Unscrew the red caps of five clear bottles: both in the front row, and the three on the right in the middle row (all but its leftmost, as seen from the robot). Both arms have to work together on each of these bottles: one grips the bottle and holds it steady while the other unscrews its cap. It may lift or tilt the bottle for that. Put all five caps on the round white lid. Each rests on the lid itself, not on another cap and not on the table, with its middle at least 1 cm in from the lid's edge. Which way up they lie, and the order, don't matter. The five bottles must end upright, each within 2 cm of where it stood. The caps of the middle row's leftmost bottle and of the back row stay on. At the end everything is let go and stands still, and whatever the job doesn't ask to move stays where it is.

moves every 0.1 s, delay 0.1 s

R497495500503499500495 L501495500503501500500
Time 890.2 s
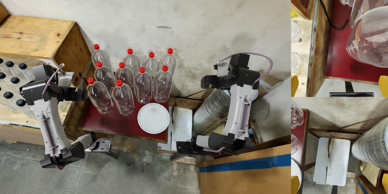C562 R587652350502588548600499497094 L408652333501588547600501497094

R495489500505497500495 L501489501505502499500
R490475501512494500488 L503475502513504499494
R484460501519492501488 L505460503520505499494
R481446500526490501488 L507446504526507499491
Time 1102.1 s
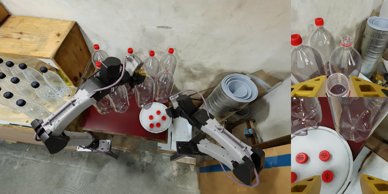C562 R536693334466576556586500552043 L497633354579533553556499417025

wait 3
L501500501
L501500502
L500500506
L500500510
L499500515
L500500520500501501500
L501499523
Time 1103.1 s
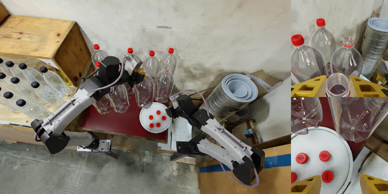C562 R536693334466576556586500552043 L496633356579532553556498417025

L502495524
L502491522503502500500
L501491522504502500500
L501492521504502500500
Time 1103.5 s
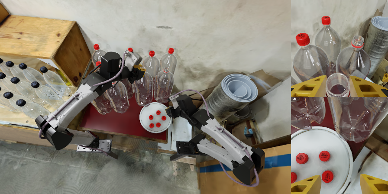C562 R536693334466576556586500552043 L496634363578534552556497417025

L501494520503501500500
L502496517503501500500
L502498514503501500500
L502501510503501500500
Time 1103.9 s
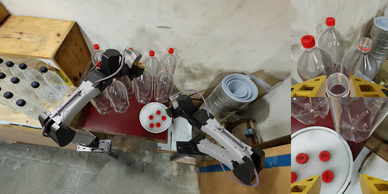C562 R536693334466576556586500552043 L495635367579533552556497417025

L502505508
L502512507
L501519506499500503500
L500520506499500503500
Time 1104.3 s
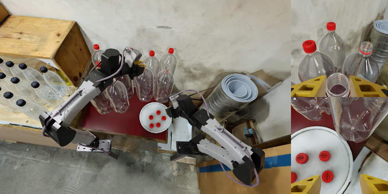C562 R536693334466576556586500552043 L496634368580530553556498417025

L500518505
L500516505
L499514504
L499511503
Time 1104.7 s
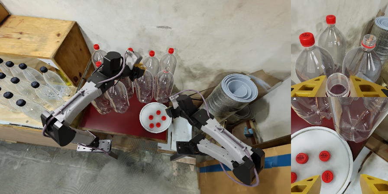C562 R536693334466576556586500552043 L496639369579531552556498417025

L499509503
L498508502
L498506502
L498504502
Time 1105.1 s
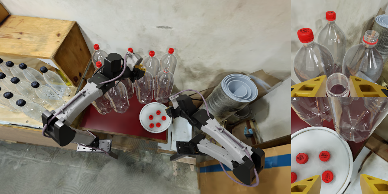C562 R536693334466576556586500552043 L496642369579532552556498417025

L498504502
L498504502
L498504502
L498503502
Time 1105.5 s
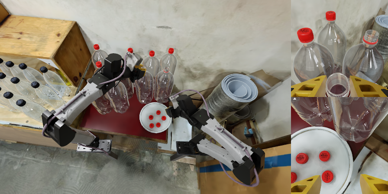C562 R536693334466576556586500552043 L496642369579531552556498417025

L498503502
L498503502
L498503502
L498503501
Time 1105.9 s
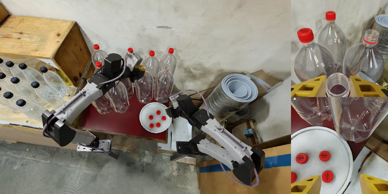C562 R536693334466576556586500552043 L496642369579531552555499417025

L499503501
L499503501
L499503501
L499502501
L499502501
L499502501
L499502501
L500502501
L500502501
L500502501
L500502500
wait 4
L500502500500500500507
hold
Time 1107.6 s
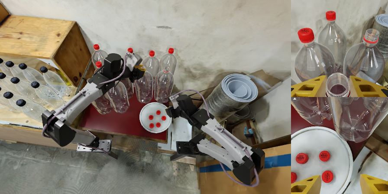C562 R536693334466576556586500552043 L496642369579531552555499416025

L500502500500500500514
L501502501500500500507
L501497501500500499519
L502490502502500498515
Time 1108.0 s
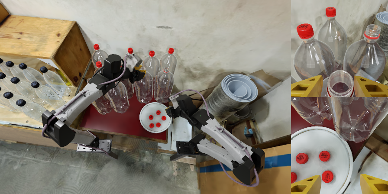C562 R536693334466576556586500552043 L495644369579533552555499417038

L502489501501500499509
L501488501
L502484501
L502478502502500498500
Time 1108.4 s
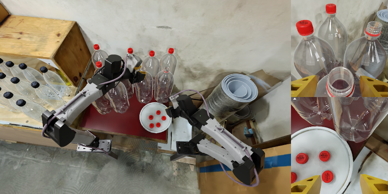C562 R536693334466576556586500552043 L495645369578535552555499417049

L503471503503500498500
L503467503503500498500
L503464503503500498500
L504463503502501499500
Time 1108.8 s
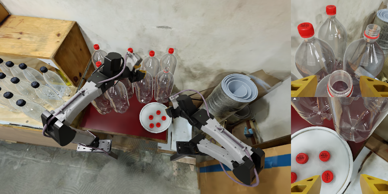C562 R536693334466576556586500552043 L495642368578537551556498417049

L504462503
L505463502503501499500
L504468501
L504472502503501498500
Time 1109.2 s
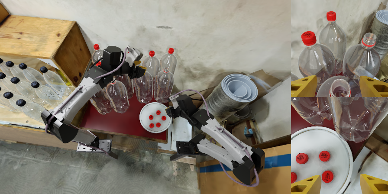C562 R536693334466576556586500552043 L495635369577539550555498417049

L504479501503500498500
L504483502503500498500
L504484501502500498500
L504484501502501498500
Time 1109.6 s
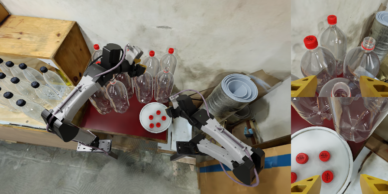C562 R536693334466576556586500552043 L495633369577540551556499417049

L504483501503501497500
L504484500503501497500
L504487499503501497500
L503490499
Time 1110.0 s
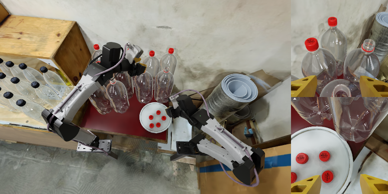C562 R536693334466576556586500552043 L495631369577539551556499417049

L503494499
L503496499
L502498499
hold
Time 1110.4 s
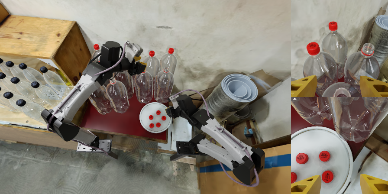C562 R536693334466576556586500552043 L495629370577537552556500417049

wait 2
L496501497499501501500
L492501495499502501500
L480501488498504502500
L468500483498506503500
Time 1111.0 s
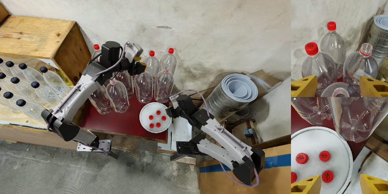C562 R536693334466576556586500552043 L495630369578538550554499416049

L458496477500507503500
L456491470502509502500
L457494467502510502500
L458500468501511503500
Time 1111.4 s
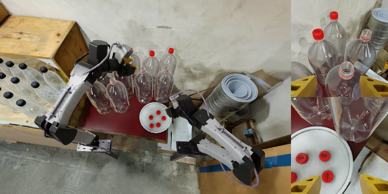C562 R536693334466576556586500552043 L482629365578542546551498414049

L460504470501512504500
L461504471502512504500
L462499471504512503500
L463493471507512502500
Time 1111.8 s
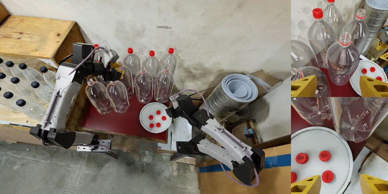C562 R536693334466576556586500552043 L467633358579549537546493412049

L466493472509512502500
L469498475509512502500
L478500482508510501500
L485500489507508500500
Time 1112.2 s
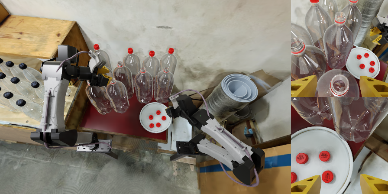C562 R536693334466576556586500552043 L454634350579552531541493409049

L494499494506506499500
L498498496505504499500
L500498496503503499500
L500498496
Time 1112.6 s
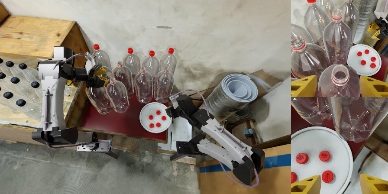C562 R536693334466576556586500552043 L452634348580551530536498407049

L500499496
L499499496
L499499496
L500499497
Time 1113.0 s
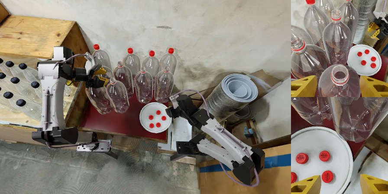C562 R536693334466576556586500552043 L451634348581551530535498407049

L501499498
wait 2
L503503499
L506505500499500500500
L511512501
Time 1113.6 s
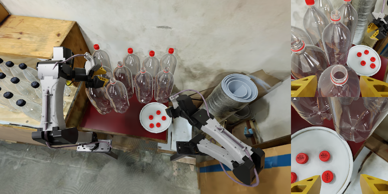C562 R536693334466576556586500552043 L451634348581550530535499406049

L515519502496499500500
L516524502495499500500
L515525503494498501500
L510524502494497501500
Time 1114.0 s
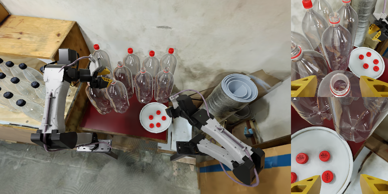C562 R536693334466576556586500552043 L456637350583548530533502406049

L507522501494497502500
L504519500495497502500
L503515500497498502500
L501512499497498502494
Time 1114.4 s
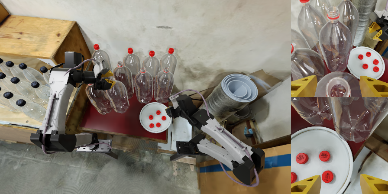C562 R536693334466576556586500552043 L458641350582549529534499406049

L501509499498498502494
L501508499498498501488
L501508499498499501488
L501508499498499502488
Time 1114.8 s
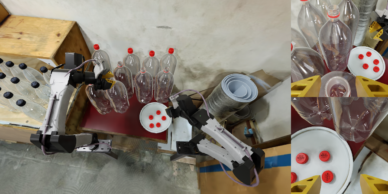C562 R536693334466576556586500552043 L458642350582549530534499406037

L501507500498499502488
L500505501499499501488
L499502501499499500491
L500502501499499501494
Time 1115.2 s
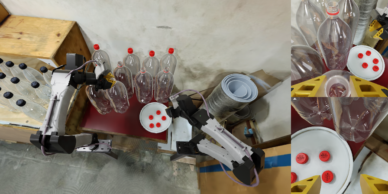C562 R536693334466576556586500552043 L459644350582550529535498406026

L500502501499500501494
L500502501499500501504
L499502501
L499502501
L499502501
L499502501
L499502501
hold
L500501501
L500500501
L500499501
L500498500
